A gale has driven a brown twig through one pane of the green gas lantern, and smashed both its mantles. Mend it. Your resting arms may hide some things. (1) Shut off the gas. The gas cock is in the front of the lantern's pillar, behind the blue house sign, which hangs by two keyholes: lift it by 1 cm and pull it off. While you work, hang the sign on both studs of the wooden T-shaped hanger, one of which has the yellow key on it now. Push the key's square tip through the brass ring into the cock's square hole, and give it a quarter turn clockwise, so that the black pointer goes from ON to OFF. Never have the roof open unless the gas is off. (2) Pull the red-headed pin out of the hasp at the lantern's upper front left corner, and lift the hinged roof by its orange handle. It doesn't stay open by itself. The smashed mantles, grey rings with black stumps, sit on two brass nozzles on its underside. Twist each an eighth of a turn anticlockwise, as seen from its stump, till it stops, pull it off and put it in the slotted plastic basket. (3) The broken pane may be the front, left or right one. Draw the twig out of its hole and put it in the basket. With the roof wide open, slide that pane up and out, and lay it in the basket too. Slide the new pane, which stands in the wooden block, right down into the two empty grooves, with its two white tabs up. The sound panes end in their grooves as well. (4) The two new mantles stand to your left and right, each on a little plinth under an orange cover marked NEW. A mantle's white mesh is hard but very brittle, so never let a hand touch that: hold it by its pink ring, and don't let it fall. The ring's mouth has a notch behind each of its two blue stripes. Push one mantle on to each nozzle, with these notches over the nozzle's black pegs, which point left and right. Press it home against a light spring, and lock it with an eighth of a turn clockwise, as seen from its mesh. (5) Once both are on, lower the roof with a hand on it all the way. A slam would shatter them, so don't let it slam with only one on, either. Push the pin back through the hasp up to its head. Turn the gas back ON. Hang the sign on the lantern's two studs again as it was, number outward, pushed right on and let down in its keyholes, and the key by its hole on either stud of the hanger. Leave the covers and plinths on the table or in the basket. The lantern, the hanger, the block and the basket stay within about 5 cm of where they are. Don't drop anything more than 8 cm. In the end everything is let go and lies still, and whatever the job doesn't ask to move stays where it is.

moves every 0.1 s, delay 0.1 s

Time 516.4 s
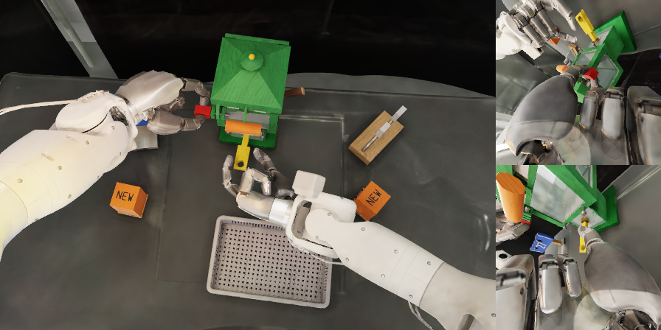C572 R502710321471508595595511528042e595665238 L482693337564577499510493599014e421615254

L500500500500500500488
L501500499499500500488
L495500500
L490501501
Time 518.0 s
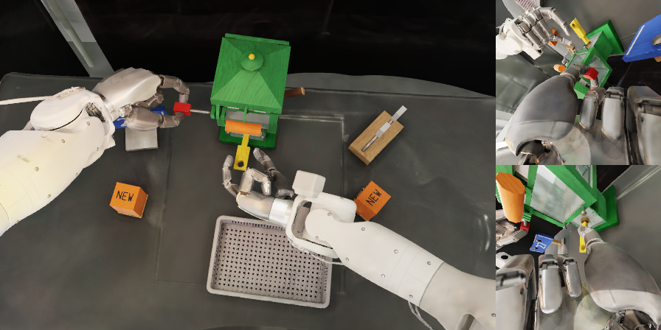C572 R502710321471508595595511528042e595665238 L472693339564577499510494599015e416618252

L496495500e493504496
L494490501e490501494
L494492501
L498497500
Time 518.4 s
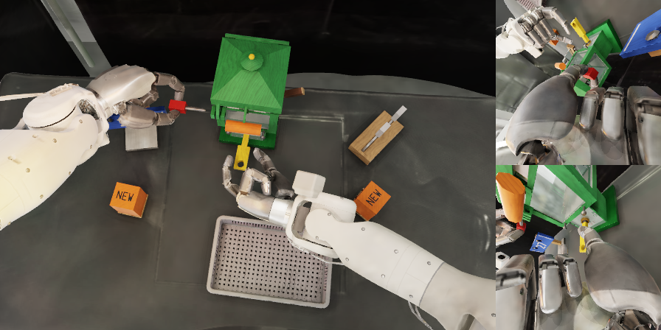C572 R502710321471508595595511528042e595665238 L470690339564577498510494599015e414619251

hold
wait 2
L500503499e500501500
L501511496500498503490e498501499
L502521492501495506490e496500498
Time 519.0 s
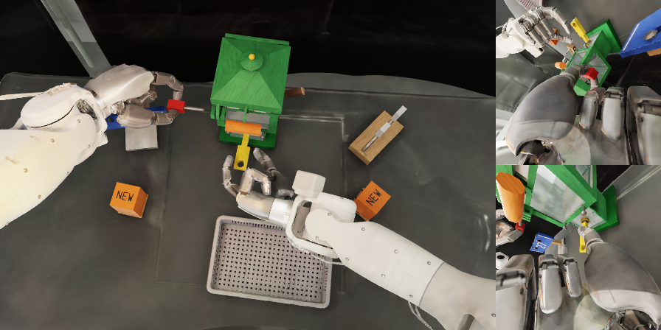C572 R502710321471508595595511528042e595665238 L470691339563577499509494599015e413619250

L502526487501493507490e495500497
L501529483501492508490e494501496
L502528480501491508490e493501495
L503525477501490506490e493501495
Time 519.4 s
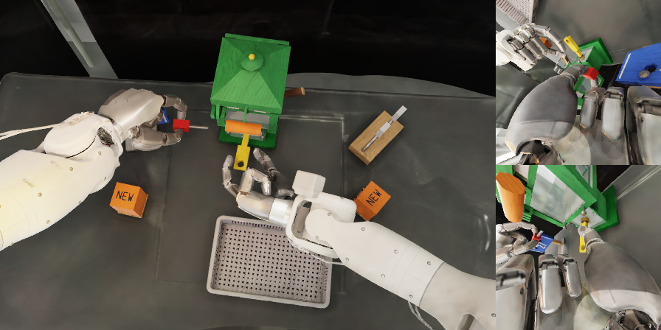C572 R502710321471508595595511528042e595665238 L471702333554584506499493600015e411619249

L503520476501490504490e493501495
L502515476501491503490e493501495
L502511478501492502490e494501496
L502507482501494501490e496501497
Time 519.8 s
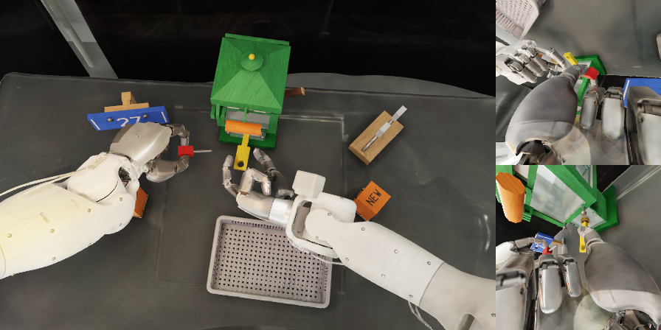C572 R502710321471508595595511528042e595665238 L472710323547587515486491599015e409619247

L502503489501496501490e498500498
L500501496e499500499
hold
hold
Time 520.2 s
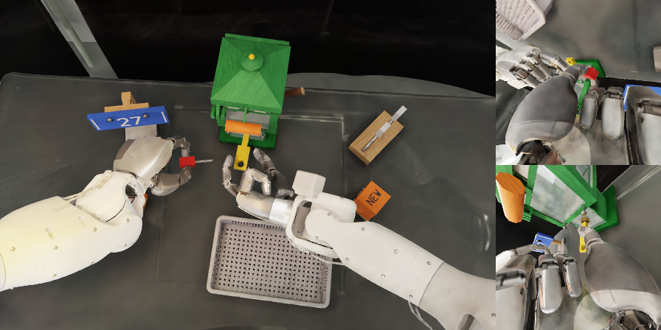C572 R502710321471508595595511528042e595665238 L473712319545588518481490598015e408620246

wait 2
L501506500
L501512500
L501514500
L501514500
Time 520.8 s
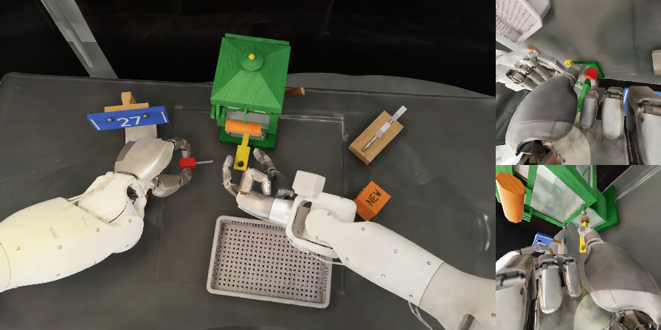C572 R502710321471508595595511528042e595665238 L472715319545587518481490598015e409622247

L501514499499500499490
L501515499
L501514500
L501513500
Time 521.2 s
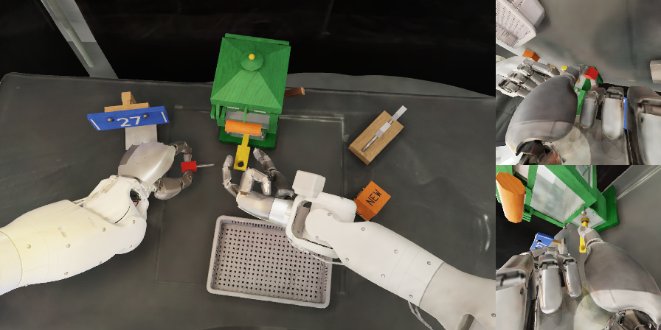C572 R502710321471508595595511528042e595665238 L472720319546587518481490598015e410625248

L501513500
L501514499
L501515499
L501515500499499499490
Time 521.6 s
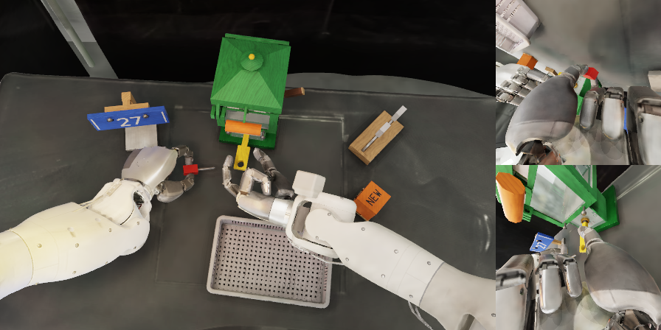C572 R502710321471508595595511528042e595665238 L473726319546587517481490598015e412629249

L501515500
L501513499
L501511499
L501510500
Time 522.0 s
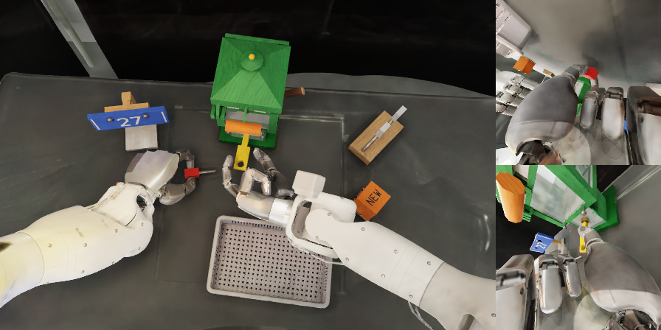C572 R502710321471508595595511528042e595665238 L473732319546587517480491598015e414634250

L501506500500500500521
L501501499500500500521
L501500500500500500517
hold
